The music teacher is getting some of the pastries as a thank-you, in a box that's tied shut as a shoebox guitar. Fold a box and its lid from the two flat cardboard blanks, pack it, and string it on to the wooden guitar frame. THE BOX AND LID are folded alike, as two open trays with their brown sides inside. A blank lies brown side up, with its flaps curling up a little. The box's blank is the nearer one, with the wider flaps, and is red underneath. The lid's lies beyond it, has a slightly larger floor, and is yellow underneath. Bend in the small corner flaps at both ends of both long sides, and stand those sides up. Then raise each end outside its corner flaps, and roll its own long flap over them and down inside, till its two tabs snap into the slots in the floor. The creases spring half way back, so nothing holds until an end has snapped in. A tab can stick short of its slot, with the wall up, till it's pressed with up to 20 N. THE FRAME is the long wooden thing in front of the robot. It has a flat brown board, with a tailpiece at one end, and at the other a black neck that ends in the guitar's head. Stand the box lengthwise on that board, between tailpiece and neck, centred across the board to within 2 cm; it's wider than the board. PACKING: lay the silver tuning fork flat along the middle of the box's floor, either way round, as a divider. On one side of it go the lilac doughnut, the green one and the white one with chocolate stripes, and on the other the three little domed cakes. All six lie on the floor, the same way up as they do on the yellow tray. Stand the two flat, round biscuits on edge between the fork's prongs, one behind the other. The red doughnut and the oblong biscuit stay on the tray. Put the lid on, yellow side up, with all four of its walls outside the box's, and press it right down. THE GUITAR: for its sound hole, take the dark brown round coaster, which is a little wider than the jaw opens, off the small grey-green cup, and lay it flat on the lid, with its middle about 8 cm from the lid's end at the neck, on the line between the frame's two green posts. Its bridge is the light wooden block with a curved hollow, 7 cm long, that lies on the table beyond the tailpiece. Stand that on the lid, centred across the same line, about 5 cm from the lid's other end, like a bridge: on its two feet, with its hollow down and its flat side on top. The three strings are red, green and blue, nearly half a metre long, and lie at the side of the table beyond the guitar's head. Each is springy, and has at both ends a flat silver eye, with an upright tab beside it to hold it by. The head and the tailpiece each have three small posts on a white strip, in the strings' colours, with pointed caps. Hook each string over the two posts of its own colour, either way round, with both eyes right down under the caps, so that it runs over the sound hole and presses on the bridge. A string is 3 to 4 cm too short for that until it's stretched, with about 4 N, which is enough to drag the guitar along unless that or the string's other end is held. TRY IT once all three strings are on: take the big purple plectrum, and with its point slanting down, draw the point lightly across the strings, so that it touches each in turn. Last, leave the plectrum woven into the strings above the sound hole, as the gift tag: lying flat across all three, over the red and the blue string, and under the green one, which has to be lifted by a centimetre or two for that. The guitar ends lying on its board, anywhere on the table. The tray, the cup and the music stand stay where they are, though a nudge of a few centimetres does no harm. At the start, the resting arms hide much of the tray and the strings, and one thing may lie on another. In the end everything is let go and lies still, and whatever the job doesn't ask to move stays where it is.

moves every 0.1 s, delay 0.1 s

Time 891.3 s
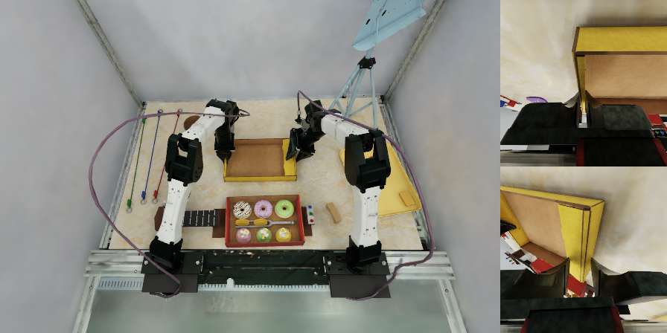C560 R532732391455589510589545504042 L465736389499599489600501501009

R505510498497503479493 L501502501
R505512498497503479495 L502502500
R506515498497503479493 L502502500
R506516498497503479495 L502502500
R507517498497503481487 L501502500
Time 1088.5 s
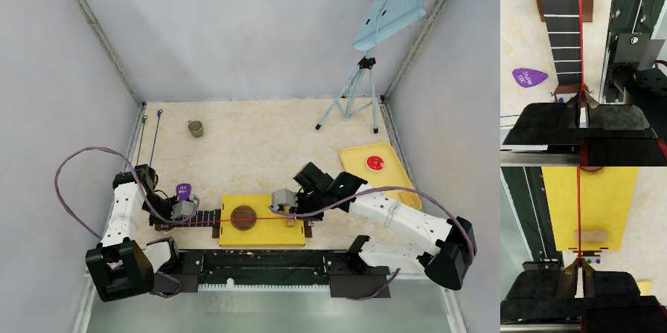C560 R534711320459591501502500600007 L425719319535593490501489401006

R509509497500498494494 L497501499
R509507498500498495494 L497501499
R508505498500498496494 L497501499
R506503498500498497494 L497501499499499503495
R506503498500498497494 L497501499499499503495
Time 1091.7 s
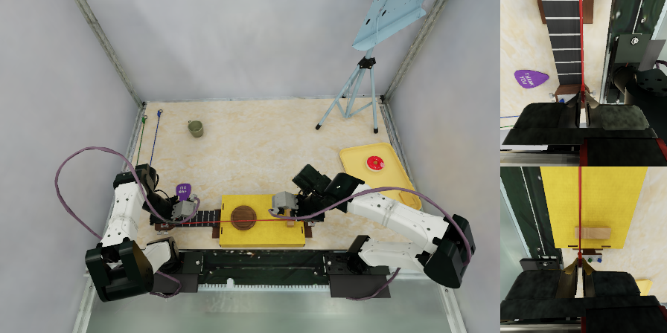C560 R536714320464593500500500600007 L426719319536593491500490401006

R498509500500500503494 L495501497498498503495
R497508501500500505494 L495501497498498503495
R497507501500500505494 L495501497498498503495
R497507500500500506494 L495501497498498503495
R498508499499500505494 L496500497499498503495
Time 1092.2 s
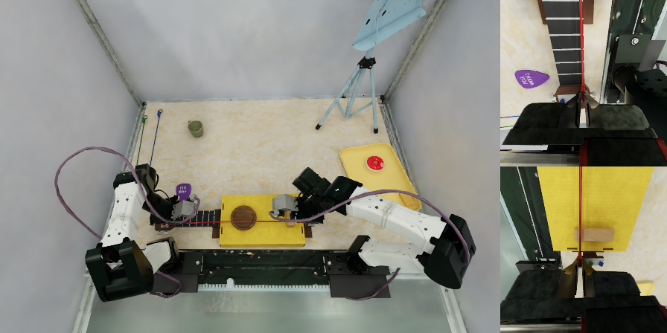C560 R536717320463593500499499600007 L426719319536593491500490400006

R498505499499500505494 L496500497499498503495
R498504499499499503494 L495501497498498503495
R498503499 L495501497498498503495
R498503499 L495501497498498503495
R499503500 L495500497498498503495
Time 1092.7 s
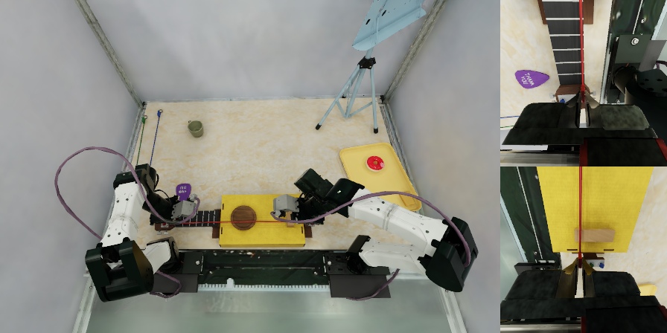C560 R536718320460592501500499600007 L426719319536593491500490400006

R499503500 L495501497498498503495
R499503500 L495501497498498503495
R499503499 L495500497499498503495
R499503499 L495500497499498503495
R499503499 L495500497498498503495
R499503499 L495501497498497503495
R499503499 L495501497498497503495
R499503499 L495500497498497503495
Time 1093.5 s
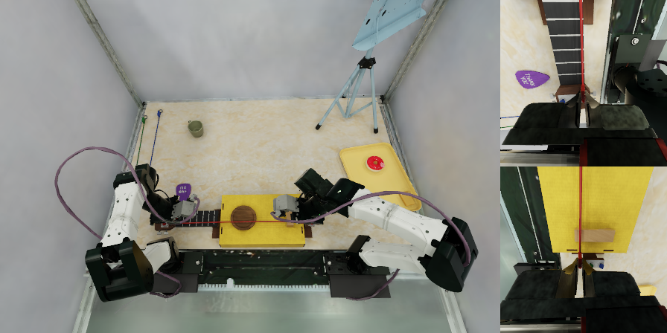C560 R535718320460591500499499600007 L426719319536593491500490400006

R500503499 L495501497498498503495
R501502499 L495501497498498503495
R501502499 L495500497498498503495
R498502499 L499500497498497503495
R495501499 L502500498498497503495
R493501499 L504500498498497503495
R492501500 L505501498498496503495
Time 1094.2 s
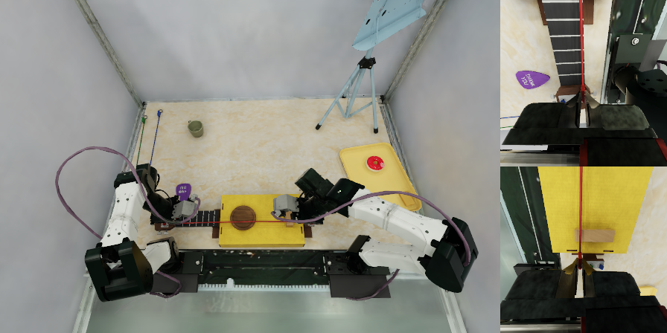C560 R535718320459591500499499600007 L426719320535593491499490400006

R490500501 L507501498498496502495
R488499501 L510500498498496500495
R488499501 L510500499499495499495
R489499501 L510499499499495497495
R490499501 L510499499499495496495
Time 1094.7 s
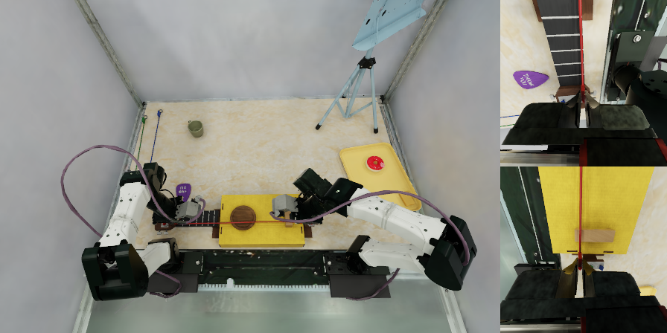C560 R534718320460591500499500600007 L426720320529595489499489401007

R490499501 L510499499499495495495
R490499501 L510499499500495495495
R490499501 L510499499500495495495
R490499501 L510499499500495495495
R490499501 L510499499499495495495
R490499501 L510499499499495495495
R490499501 L510499499499495495495
R490499501 L510499499499496495495
R490499501500501502514 L510499499500496495514
R490499501 L510499499500496495500
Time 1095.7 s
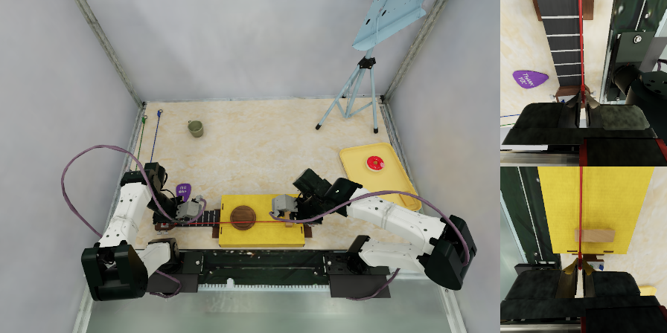C560 R534718320460592500499499600007 L426720320528595489499489401007

R490499501 L509499499500496495500
R485494503501502505490 L509497495498496495491
R484491503501502507489 L508496493497497495490
R485491503501502506491 L509496494497497495493
R487492503500503506500 L508496495498497495500
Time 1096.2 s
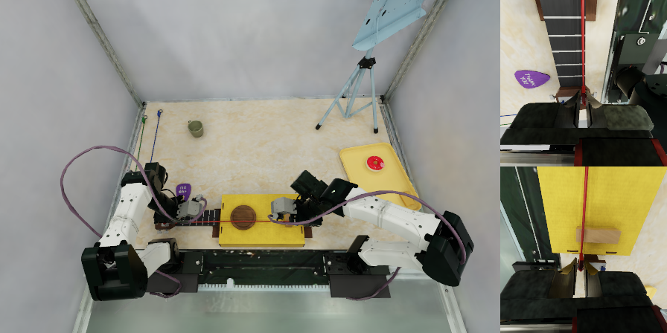C560 R536721319464593499497500600012 L427721321529595491501490401010

R487492503500503506500 L508496495498497495500
R487492503500503506500 L508496495498497495500
R487492503500503506504 L509496495498498495507
R487492503500503506500 L509496495498498495507
R487492503500503506500 L509495494498498495505
R488492503500503505500 L508495492497497496500
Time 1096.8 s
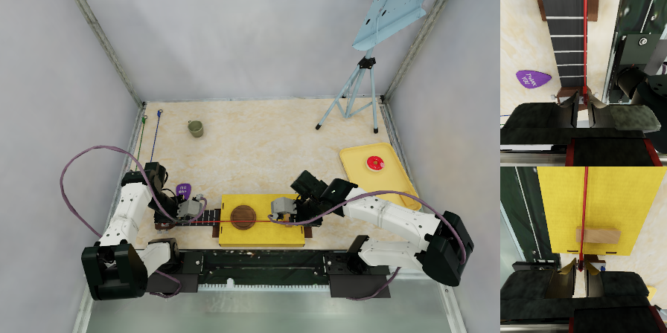C560 R535721319464593499497500600015 L427721321529595491501491400016

R488492503500502505500 L508495492497497496500
R488492503501502505500 L508495492497497495500
R488492504501501505500 L508495492497497495500
R488492504501501505500 L508495492497497496500
R489492504501501505500 L508495492497498496500
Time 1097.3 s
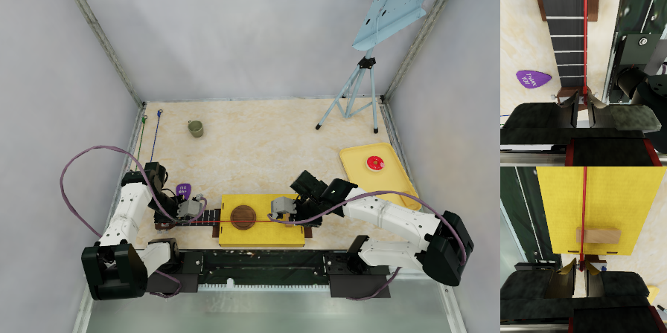C560 R535721319464593499499501600015 L427721321529595491501491400016

R489492504501500505500 L508495492497498495500
R489492504501500505500 L508495492497497495500
R489492504501500505500 L508495492497497496500
R489492504501500505500 L508495492497498496500
R489492504501500505500 L508495492497498496500
R489492504501500505500 L508495492497497495500
R491494504501500504500 L508495492497497495500
R494496502 L508495492497497496500
R497499501 L508495492497498496500
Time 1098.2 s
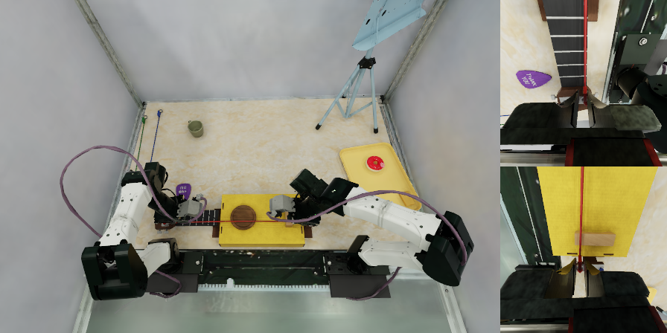C560 R533719320461592499499500600015 L427721321529595491501491400016

R498499501 L508495492497498495500
R498499501 L508495492497497495500
R498499501 L508495492497497496500
R498499501 L509495492497498495500
R498499501 L508495492497498495500
R498499501 L508495492497497496500
L508495492497498496500
L508495492497498495500
L508495492497497495500
L508495492497497496500
L508495492497498496500
R500491500 L508485492497498495500
R500482500 L508475491497497496500
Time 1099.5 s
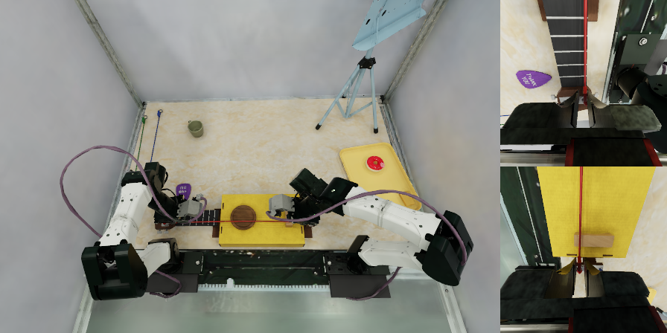C560 R532719320460592500499500600015 L427721321529595491501491400016

R501475499 L506466493497497496500
R504474497 L504459495498496496500
R507472501499500492507 L494467498498488497500
R510470504498500486507 L486476500498481498500
R512469509498501479509 L479486501497476499500
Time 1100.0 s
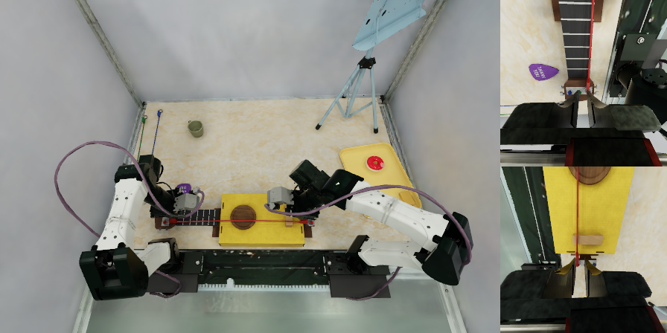C560 R529707322458591501499498600019 L425712325529596496505495400016

R517472511498501474505 L477490503497474500500
R521484505498501478500 L475491507499473501500
R523495499498501483500 L472491510501472502500
R525502493499501488500 L470491513502472503500
R520503494499500491500 L469491515502472504500
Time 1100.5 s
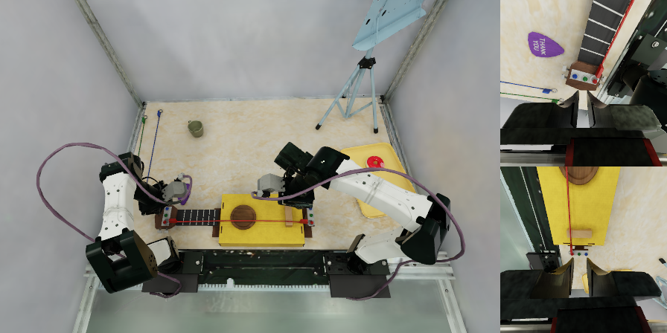C560 R529698327473596500499500600025 L415712328527596504535494406016

R515502496500500493500 L469491516502471504500
R513502497500500494500 L468491516502471504500
R512502497500500495500 L468490516503470504500
R511501498501500495500 L468490516503470504500
R511501498501500495500 L468490517504469504500
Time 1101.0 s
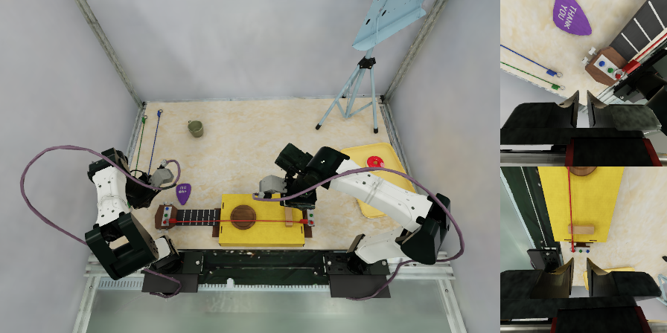C560 R530698326476597499500501600025 L402713335519597514562499421016

R511501498501500495500 L467490517504469504500
R511502498500500495500 L466491517504469504500
R511502497500500495500 L466491517504469505500
R511501497500500495500 L467495516504469505500
R510501498500500496500 L469498515505468505500
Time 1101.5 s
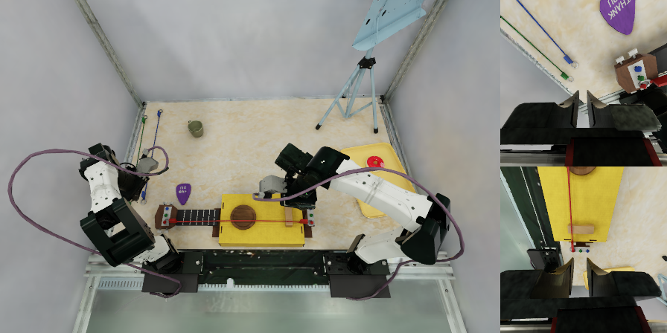C560 R531698327476597499500500600025 L390714341507598521583506445016

R510501498500500496500 L470503512505468505506
R510501498501500496500 L471506511506468505506
R510501498501500496500 L474511508505469505507
R510501498501500496500 L479515505504472504500
R510501498501500496500 L484515502503475502500
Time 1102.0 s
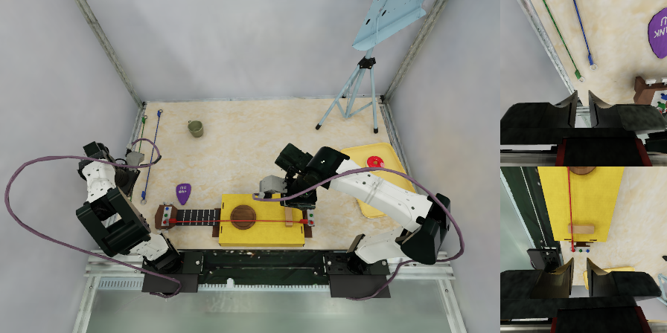C560 R531698326476597499500501600025 L380719346493596525596514474023

R510501498500500496500 L488508500503481501500
R509501498500500496500 L489504500503483502500
R508501497500500497500 L491504499503485501500
R506501498 L493505499502486501500
R505501498 L494506498501487500500
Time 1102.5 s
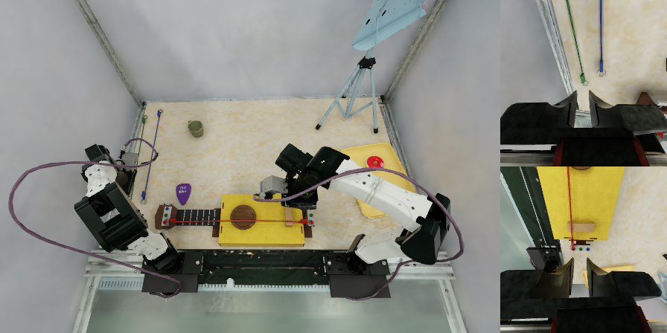C560 R532698326478598500500500600025 L376724348485595526598518491024

R505501498 L493505498501488500500
R505501498 L493505498501488500500
R505501498 L494505497501488500500
R505501498 L496502496501490500500
R504501498 L497500496501492500500
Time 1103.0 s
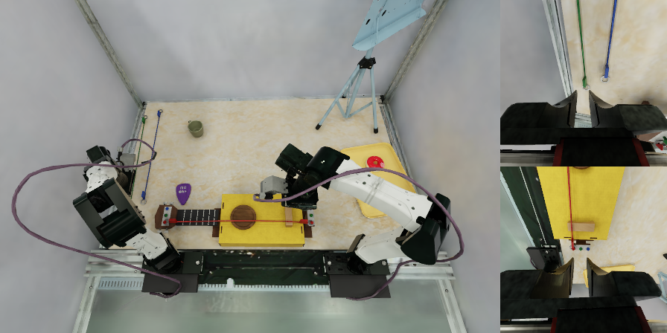C560 R532698326479598500500500600025 L374727348482595525598519500024

R503502498 L498497496501494500500
R502502498 L499497496501494499500
R502503499 L500497495500495499500
R501503499 L500497495500495499500
R501503499 L500497495500495499500
R501503499 L500497495500495499500
R501503499 L500497495500495499500
R501503499 L500497495500495499500
R501502499 L500497495500495499500
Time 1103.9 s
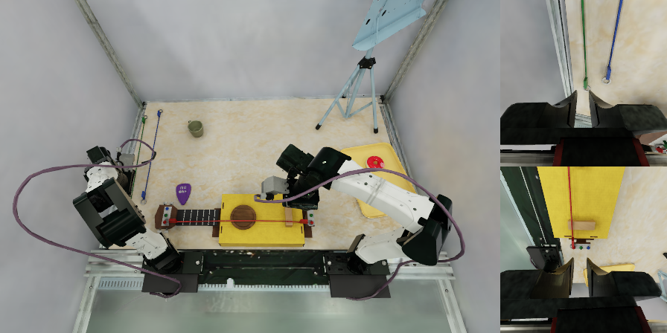C560 R533698326479598500500500600025 L373727348480595525598520503024

L501497495500496499500
L501497496500497499500
L502497497
L502497497
L502497498
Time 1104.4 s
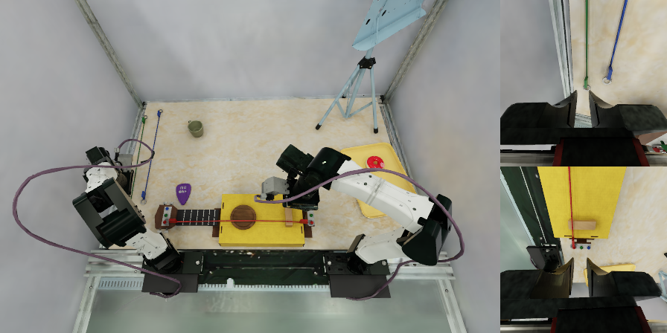C560 R533698326479598500500500600025 L373727348479595525598520506024

L502497498
L502497497
L502497497
L502497498
L502497498
L502497498
L501506497
L501513497
L500518497
L498518500
L496516504
L496513505
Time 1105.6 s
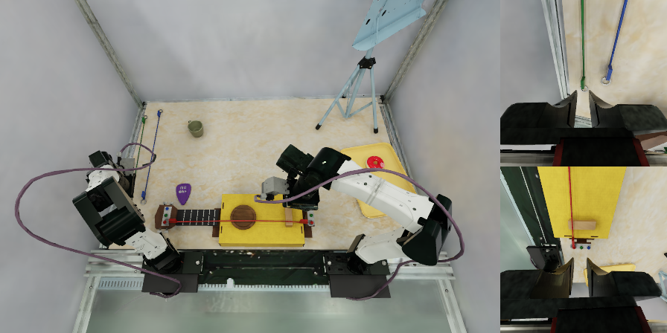C560 R533698326479598500500500600025 L374732346480595523598518507024

L497509505
L497508504
L497508503
L498510503
L499512502
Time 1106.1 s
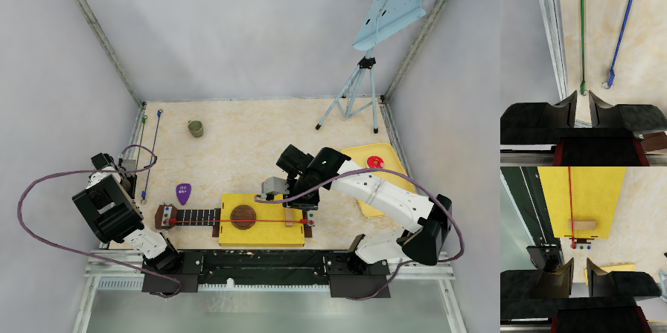C560 R533698326479598500500500600025 L373735346480595524598519507024

L499509502
L498505503
L498502503
L498501503
L498502503
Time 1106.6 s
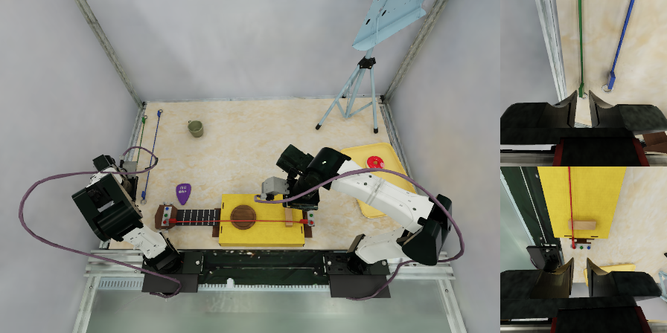C560 R533698326479598500500500600025 L373737346480595524598519507024

L499502502
L499502502
L499502502
L499502502
L499502502
L499502502
L499502502
L499501501
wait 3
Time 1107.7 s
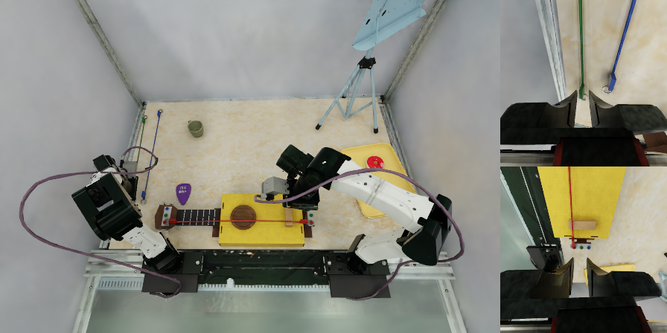C560 R533698326479598500500500600025 L373738347480595524598519507024

L500499501500500501490
L500500501500500501490
L500500501500500501492
hold
hold
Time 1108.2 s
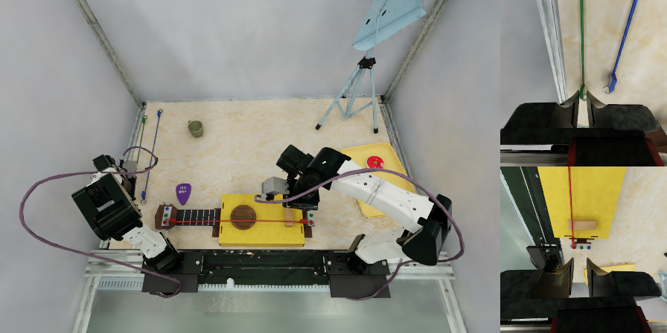C560 R533698326479598500500500600025 L373738347479595524598520508014

hold
L501500500500500500486
L502500500500500500486
L502500500500500500494
L502500500500500500495
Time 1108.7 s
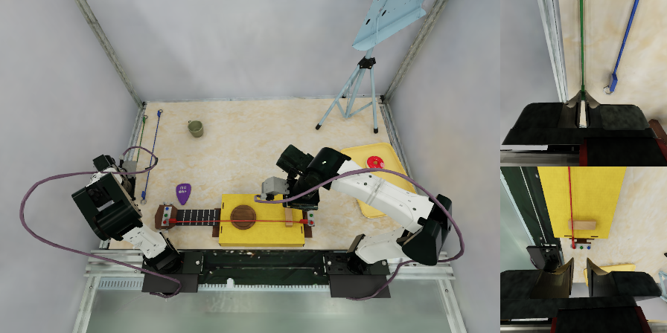C560 R533698326479598500500500600025 L372738347479595524598520508006

L501500500500500499495
L501500500500500500495
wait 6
L503477500
L505454499
L508432499
L507415502
L515424499501504500495
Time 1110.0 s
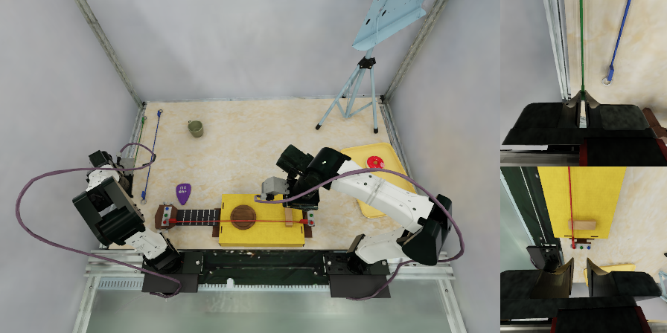C560 R533698326479598500500500600025 L373728347478595524598520508006

L525441491498508497495
L532464485495515494495
L532476485495521493495
L532481489497526493495
L532482493499529494495
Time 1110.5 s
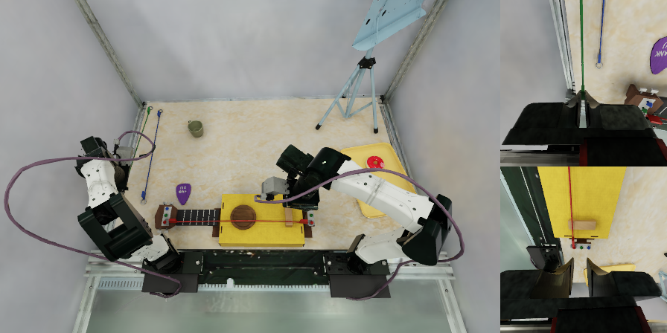C560 R533698326479598500500500600025 L380711345483595524598519497006

L534483496501531495495
L535485496501532494495
L536488494501532494495
L538491492500531493495
L539493491499531493495
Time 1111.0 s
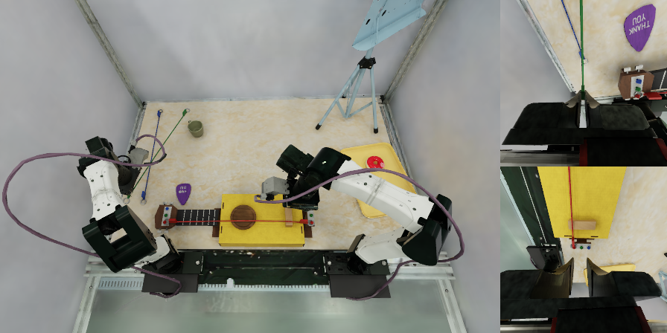C560 R533698326479598500500500600025 L389707343495596527593515465006

L540494490499531492495
L540495489499531492495
L540496488499531492495
L541496487498531491495
L541495487498531491495
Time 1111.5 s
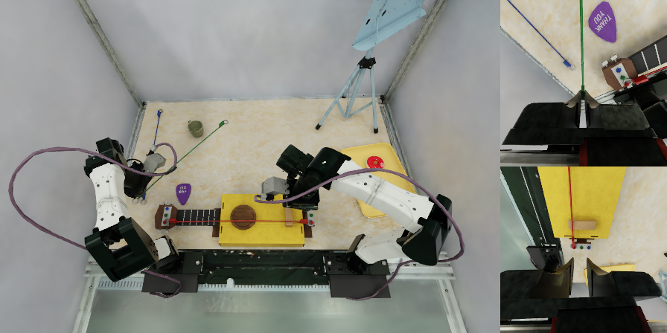C560 R533698326479598500500500600025 L400706341508596525576510436006

L541495486498531491495
L540495486498531491495
L539496483498530491495
L537498481498530491495
L535500477498530490495
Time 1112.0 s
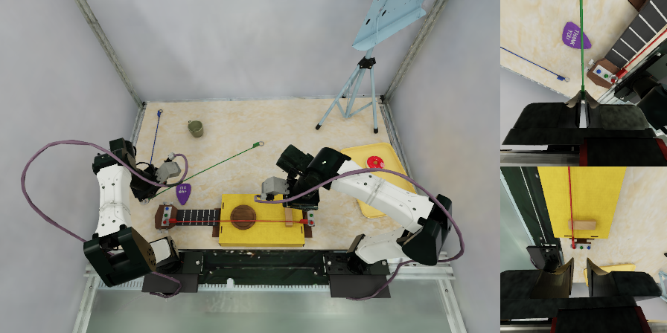C560 R533698326479598500500500600025 L411705338520596518551505414006

L533502474498530490495
L530504471497530490495
L528505470497530490495
L523503475498523491495
L521504479498520492495
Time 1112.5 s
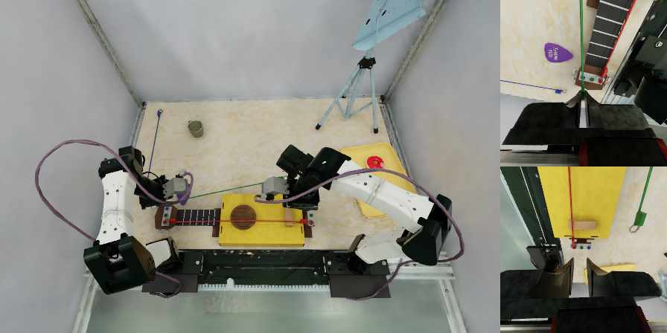C560 R533698326479598500500500600025 L418707331529595508521501402006

L519505482499516493495
L519506483498515493495
L516503485498511494495
L514502489498507494495
L513503491498505495495
